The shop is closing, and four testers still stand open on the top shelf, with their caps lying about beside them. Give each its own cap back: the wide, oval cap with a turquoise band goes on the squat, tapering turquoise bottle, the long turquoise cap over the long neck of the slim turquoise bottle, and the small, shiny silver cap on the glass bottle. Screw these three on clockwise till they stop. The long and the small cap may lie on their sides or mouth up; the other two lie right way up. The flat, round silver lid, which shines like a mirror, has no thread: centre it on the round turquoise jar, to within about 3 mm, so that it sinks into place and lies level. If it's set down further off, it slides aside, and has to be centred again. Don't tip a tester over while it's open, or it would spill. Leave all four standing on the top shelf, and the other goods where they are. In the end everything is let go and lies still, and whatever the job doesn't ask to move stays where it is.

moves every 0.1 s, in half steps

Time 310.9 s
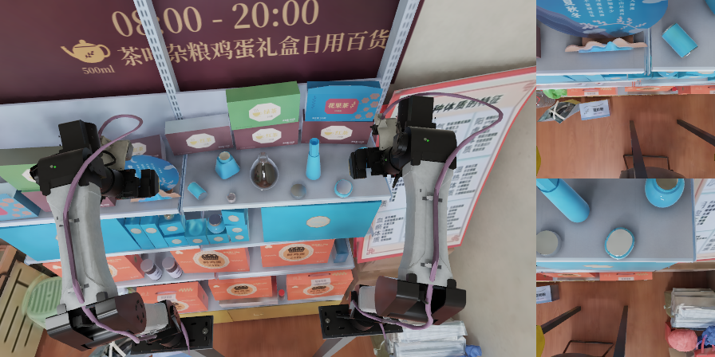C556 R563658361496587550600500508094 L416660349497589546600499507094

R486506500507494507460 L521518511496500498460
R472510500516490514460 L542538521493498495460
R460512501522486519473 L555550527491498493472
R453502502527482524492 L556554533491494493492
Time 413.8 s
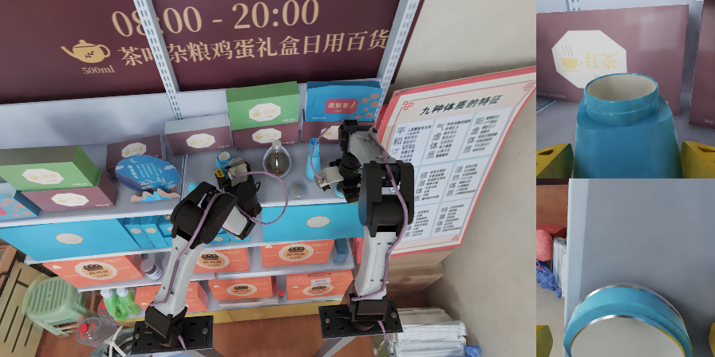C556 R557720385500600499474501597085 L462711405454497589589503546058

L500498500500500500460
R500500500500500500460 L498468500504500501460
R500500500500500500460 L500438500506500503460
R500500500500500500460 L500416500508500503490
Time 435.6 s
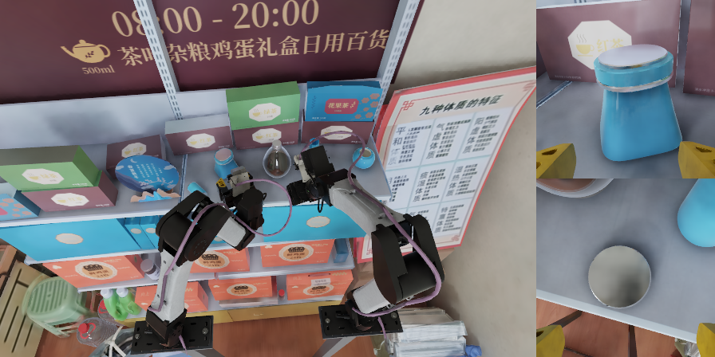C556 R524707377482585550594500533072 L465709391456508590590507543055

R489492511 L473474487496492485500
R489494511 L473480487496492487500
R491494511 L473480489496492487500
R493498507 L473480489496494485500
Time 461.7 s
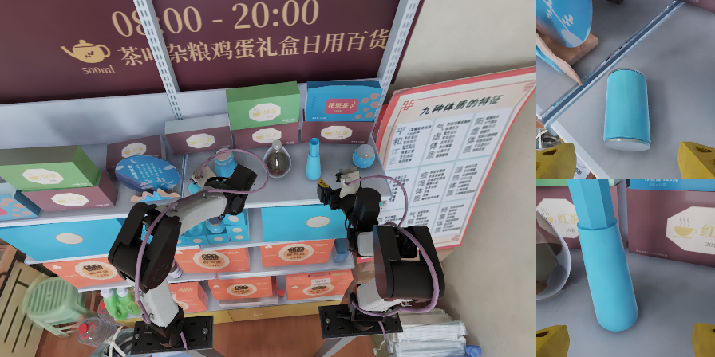C556 R544700383467516593594501533067 L446708376439556556569503572055

R476432499541488497500
R480434501537490497500
R483436504533494498500
R489438507528496500500
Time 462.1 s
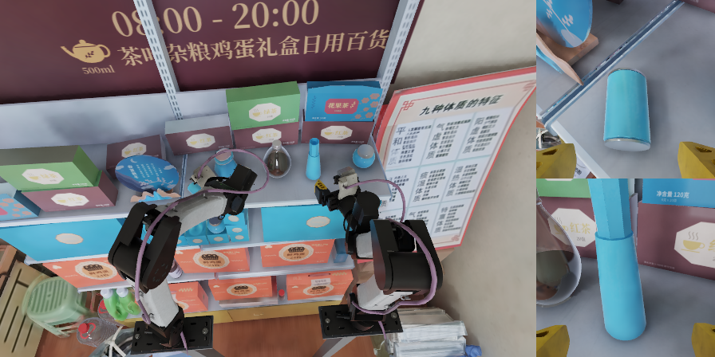C556 R542698382464510593593499536067 L446708376439556556569503572055

R491444507526496499500
R493450507522498499500
R493452505520498499500
R495456505518498500500
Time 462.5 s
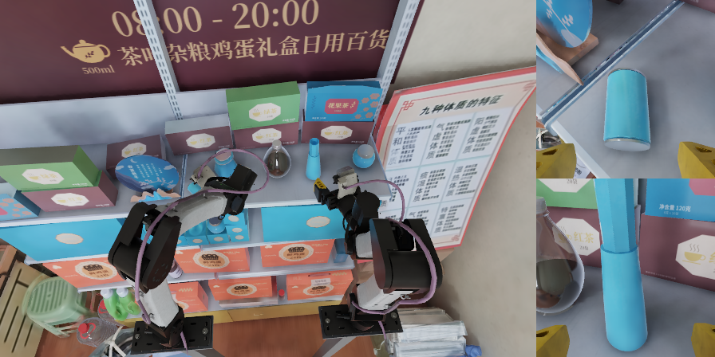C556 R541696383463506593593496537067 L446708376439556556569503572055

R497462506516498500500
R499468506512498500500
R499478506508500499500
R499486504
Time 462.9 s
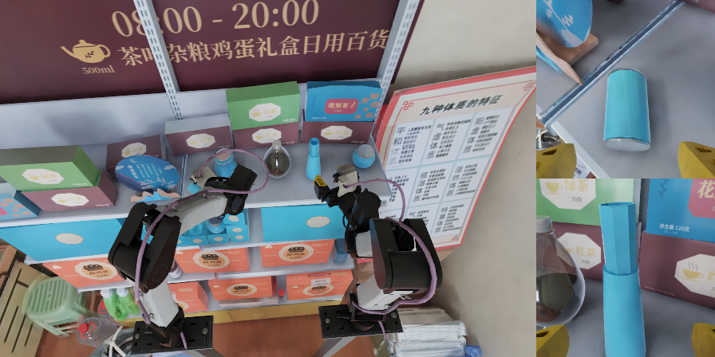C556 R541692383463501593593494537067 L446708376439556556569503572055

R502494500
hold
hold
R502504502
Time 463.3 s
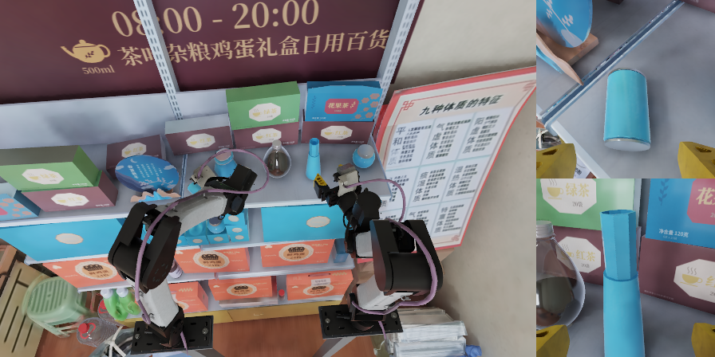C556 R541691383462499593593493537067 L446708376439556556569503572055

R502504500
R500504500
R500504500
R500504500
R500504500
hold
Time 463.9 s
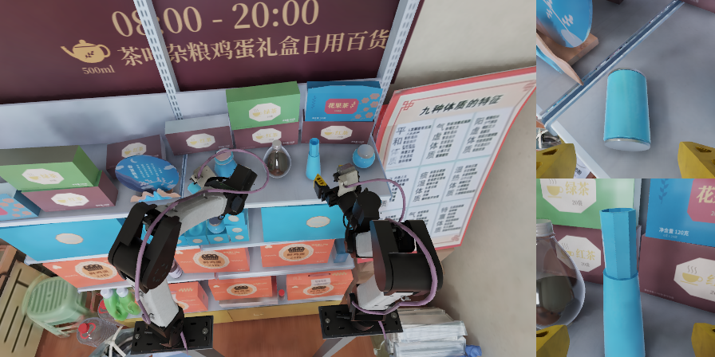C556 R541691383462500593593494537067 L446708376439556556569503572055

hold
hold
R489520521 L482518512500502500510
R480538544 L465538524500504500510
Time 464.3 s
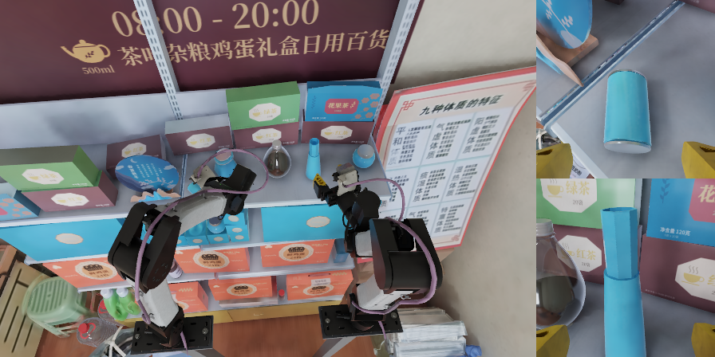C556 R540691384462500593592494538067 L445708376439556556569503572059

R483538542 L467538522500506500506
R487534543502502500500 L481530526500506498500
R489516539508504501500 L496520530502508496500
R486518545508502501500 L500520528502508496500
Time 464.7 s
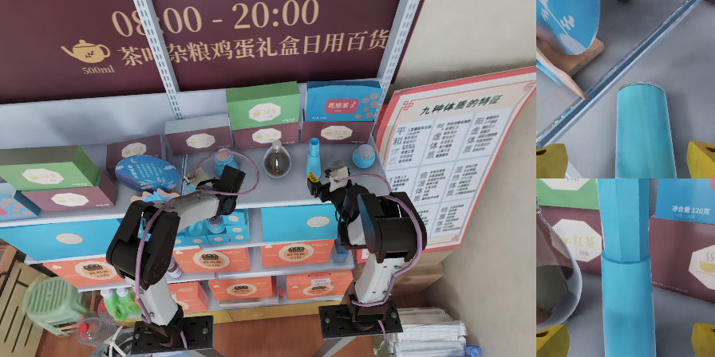C556 R536700392461503592592495539067 L439713379439556556570504572064

R492516529 L499518520500506498500
R495512524 L497522522
R495508522 L497522524
R493512525 L497524526
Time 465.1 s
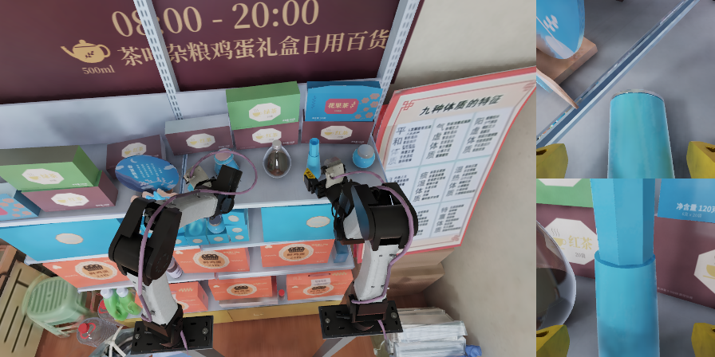C556 R535701397461501592592494539067 L437716382439556556570505571064

R498514516 L499516522
R498514512 L506510517
R498514512 L508504513504502497500
R496516516 L507502511
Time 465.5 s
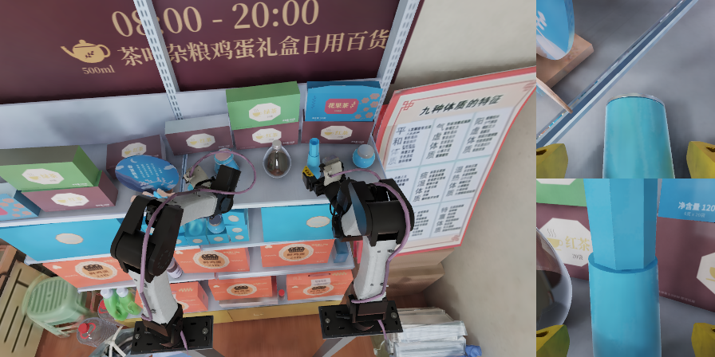C556 R534702399461500592592494539067 L437717383440556556571505571064

R496518516 L507502511
R496518516 L507504509
R498516512 L505504509
R499514506 L505502507
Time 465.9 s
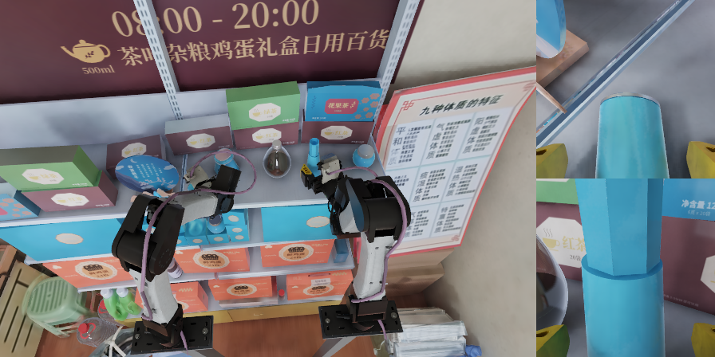C556 R533703401461500592592494539067 L437718383440556557571504571064

R502512502 L503498504
R502512500 L501496504
R502512500 L502496502
R502514500 L502496502
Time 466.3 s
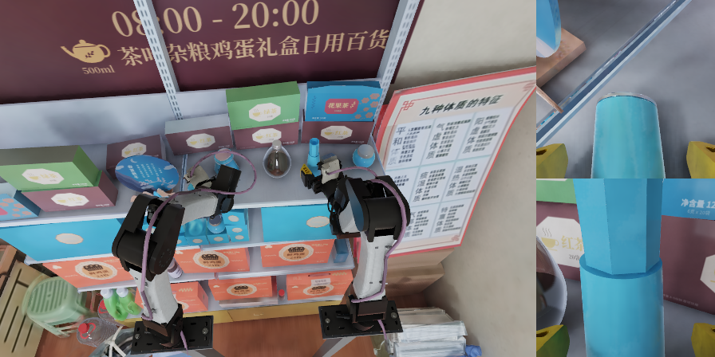C556 R533703402461500592592494539067 L438718384441557557571503570064

R502512500
R500506500
hold
hold
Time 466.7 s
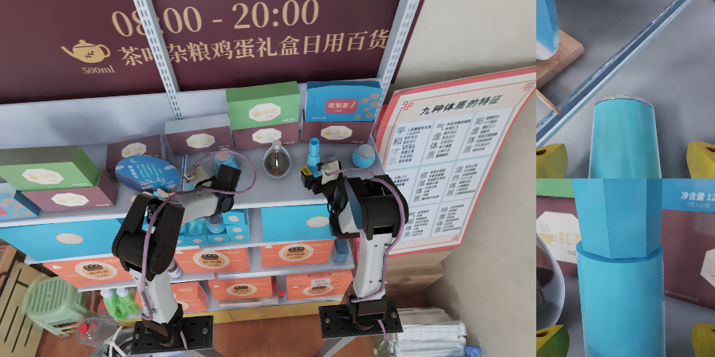C556 R533704402462501592592494538067 L438718384441556558571503570064

hold
hold
hold
hold
L500500498500500500460
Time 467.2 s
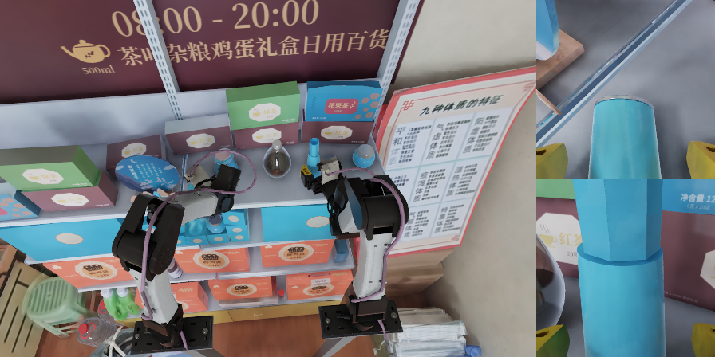C556 R533704402462500592592494538067 L438718384441556558571503570064

L500500498500500500460
L500500498500500500460
L498500498500500500467
L501470496498500498467
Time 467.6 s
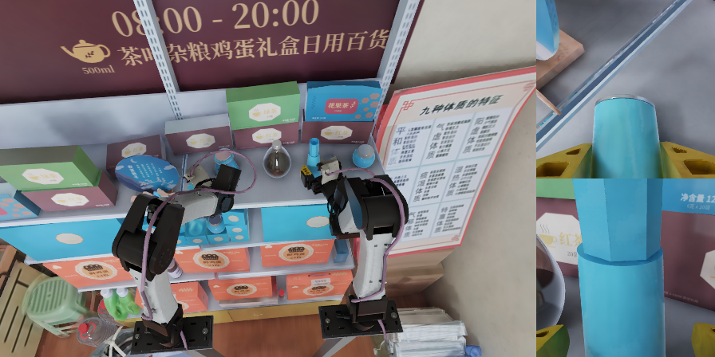C556 R533704402462500592592494538067 L438718384441557557571503570033

L501440494497500496467
L502434496497500494490
L504430484495498479490
L506444470486496466490
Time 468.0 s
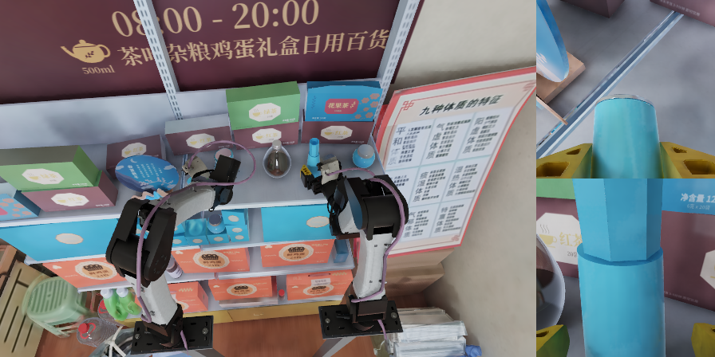C556 R533704402462500592592494538067 L439709384444561556572501570033

L505460458479494457490
L508470453476492451490
L511480449474490448490
L513484445473488446490
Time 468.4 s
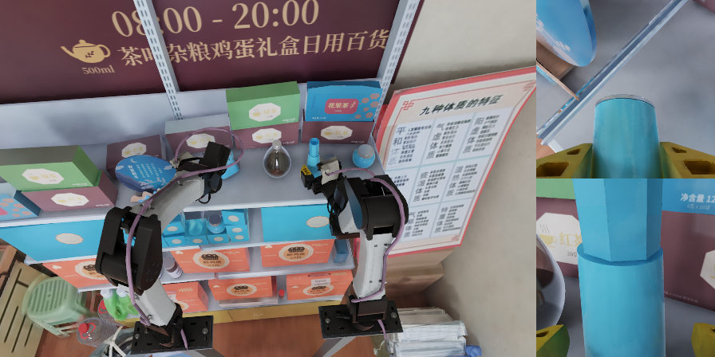C556 R533704402462500592592494538067 L440703380457577548568493573033

R500500498498500500460 L515482445473486446490
R500500498498500500460 L517480446475486446490
R500500498498500500460 L519478448477484447490
R502500498498500500460 L521476448477484445490
